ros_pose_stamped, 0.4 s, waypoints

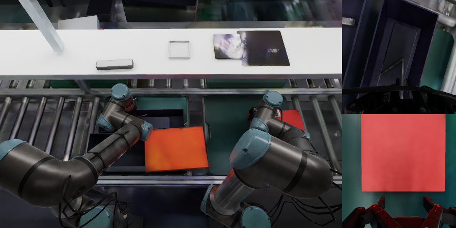R 469 -413 37, 0 0 -100, -100 -5 0, 86. L 516 225 89, 13 1 -99, 96 27 13, 19. Camera -6 0 1153, 45 2 -89, 1 -100 -2
right_pose: {position: {x: 0.4694, y: -0.4134, z: 0.0374}, orientation: {x: 0.723, y: -0.690, z: -0.002, w: 0.001}}
right_gripper: {position: 0.0861}
left_pose: {position: {x: 0.5163, y: 0.2254, z: 0.0890}, orientation: {x: 0.604, y: 0.794, z: 0.043, w: 0.052}}
left_gripper: {position: 0.0189}

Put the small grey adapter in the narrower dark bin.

right_pose: {position: {x: 0.4696, y: -0.4135, z: 0.0375}, orientation: {x: 0.723, y: -0.690, z: -0.002, w: 0.001}}
left_pose: {position: {x: 0.5127, y: 0.2253, z: 0.1143}, orientation: {x: 0.604, y: 0.794, z: 0.044, w: 0.056}}
left_gripper: {position: 0.0589}
